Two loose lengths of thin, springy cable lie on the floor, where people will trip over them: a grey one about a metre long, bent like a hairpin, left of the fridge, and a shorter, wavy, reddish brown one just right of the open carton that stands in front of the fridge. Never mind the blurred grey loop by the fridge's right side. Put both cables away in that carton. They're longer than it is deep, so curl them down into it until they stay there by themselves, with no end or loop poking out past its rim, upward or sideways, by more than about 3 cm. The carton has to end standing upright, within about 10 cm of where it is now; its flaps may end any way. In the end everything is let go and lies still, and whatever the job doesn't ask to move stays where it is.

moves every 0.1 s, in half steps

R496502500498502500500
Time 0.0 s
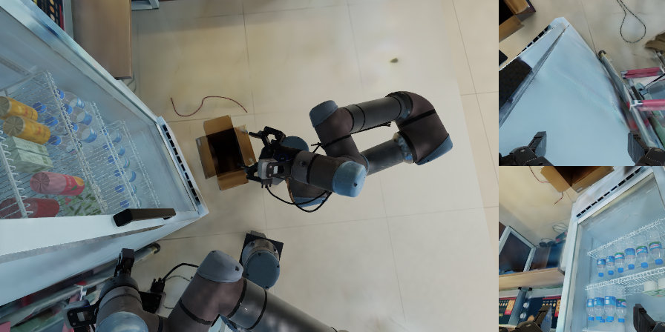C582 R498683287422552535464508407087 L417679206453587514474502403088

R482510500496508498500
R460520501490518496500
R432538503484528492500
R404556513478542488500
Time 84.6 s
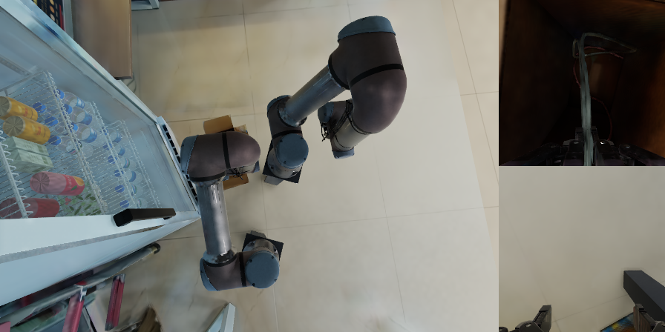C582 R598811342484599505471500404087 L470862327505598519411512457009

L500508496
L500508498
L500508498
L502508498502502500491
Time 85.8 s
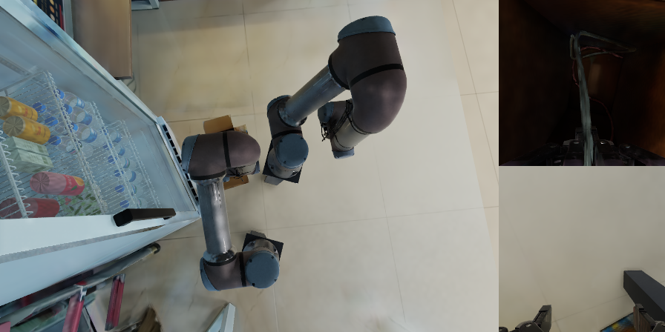C582 R598811342484599505471500404087 L470864326505598519409512459009

hold
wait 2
L500498500500500500536
L500498500500500500536
L500498500500500500536
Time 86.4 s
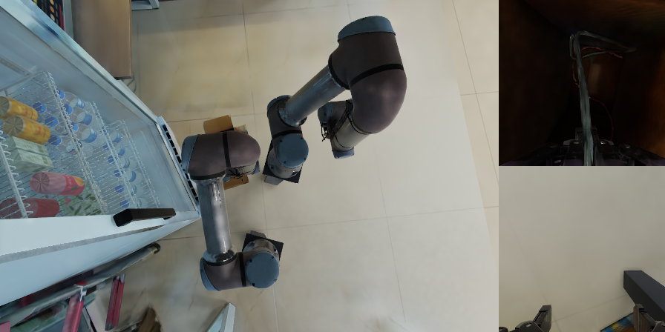C582 R598811342484599505471500404087 L470864326505598519409512459014

L500498500500500500536
L500498500500500500526
L500498500500500500511
hold
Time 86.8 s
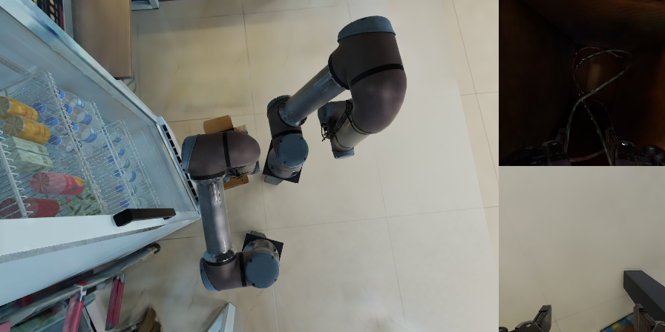C582 R598811342484599505471500404087 L470864326505598519409512459045

hold
hold
hold
hold
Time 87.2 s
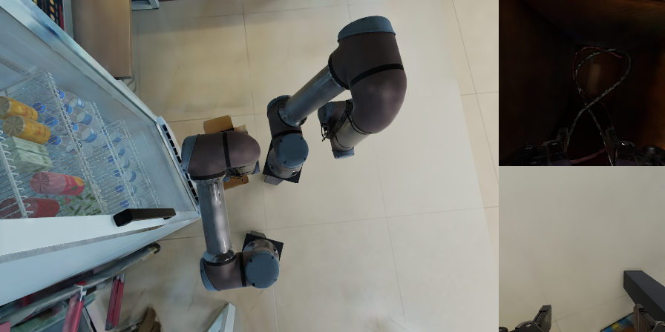C582 R598811342484599505471500404087 L470864326505598519409512459045

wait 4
L500456500502498494500
L500410500504496486500
L496366502504496486500
L490338502504496488500
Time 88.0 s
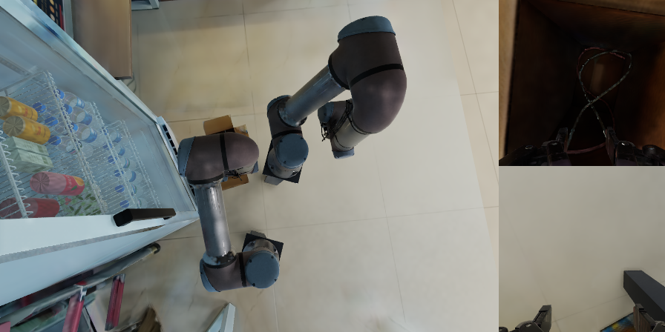C582 R598811342484599505471500404087 L470855326508598520411516458045

L484324504502496498500
L478318504502498508500
L482360504500498510510
L482360506500498512510
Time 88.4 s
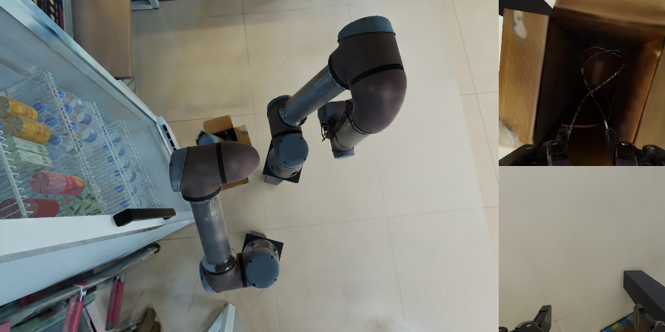C582 R598811342484599505471500404087 L468835327507597521411516457045

L486356510498500512510
L486340514498500510526
L488326518496500508519
L488318520496500506532
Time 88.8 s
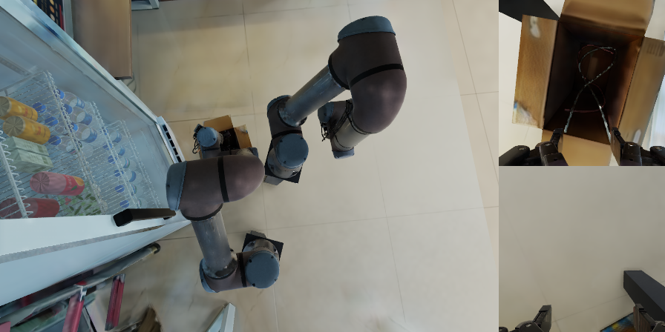C582 R598811342484599505471500404087 L466817329503598520410512457061

L492360516496500504532
L492358518496500504521
L494398512498500502516
L496428510498500502505
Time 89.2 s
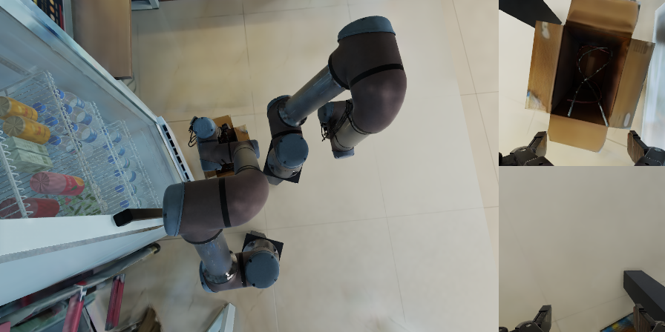C582 R598811342484599505471500404087 L465800331501598519410510457087

L498458506
L498478504
L500490502
L500494502
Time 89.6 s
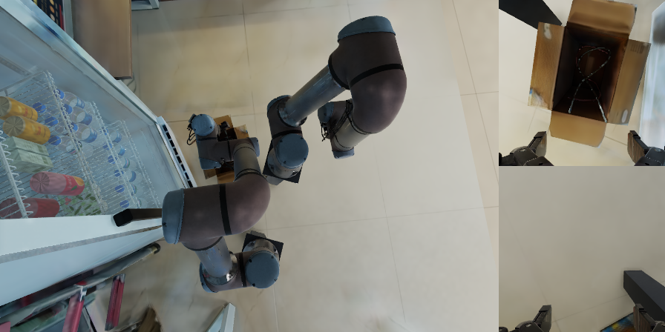C582 R598811342484599505471500404087 L465796331501598518410509457087

hold
hold
hold
hold
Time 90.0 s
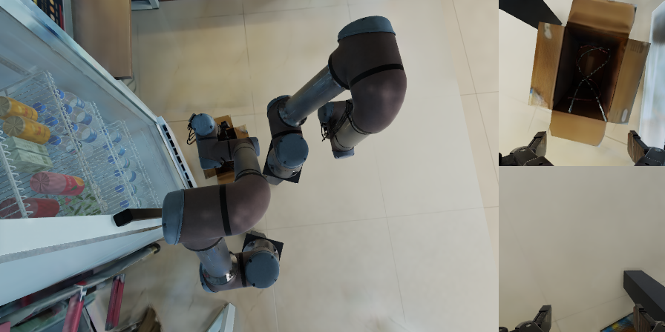C582 R598811342484599505471500404087 L465796331501598518410509457087

hold
hold
hold
hold
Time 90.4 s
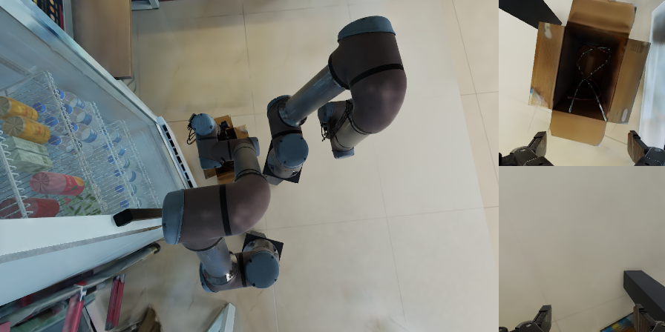C582 R598811342484599505471500404087 L465796331501598518410509457087

hold
hold
hold
hold
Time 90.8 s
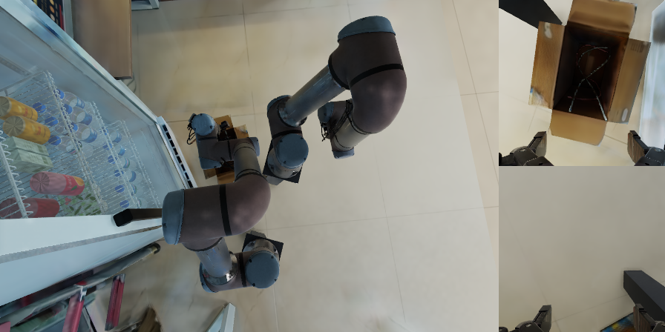C582 R598811342484599505471500404087 L465796331501598519410509457087

hold
hold
hold
hold
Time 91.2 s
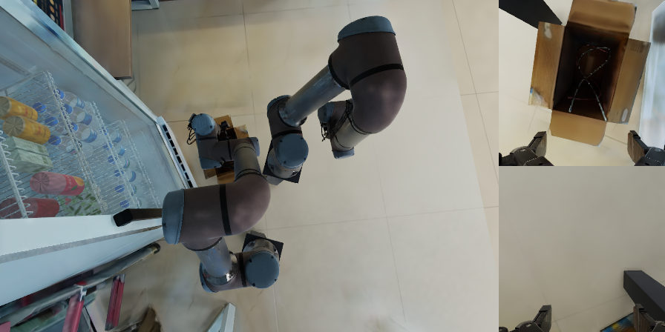C582 R598811342484599505471500404087 L465796331501598518410509457087

done
